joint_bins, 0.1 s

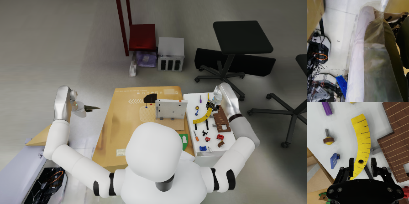R joints 66 45 -67 -58 -8 37 72, 551 -394 95, 18 0 -98, -45 -89 -8, 33. L joints -83 58 88 -52 3 8 -84, 485 525 150, 2 8 -100, 20 -98 -7, 70. Camera -160 33 1250, 56 -1 -83, -4 -100 -1

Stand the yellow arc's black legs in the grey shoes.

129 127 128 131 128 127 129 130 128 128 128 128 128 128 128 255
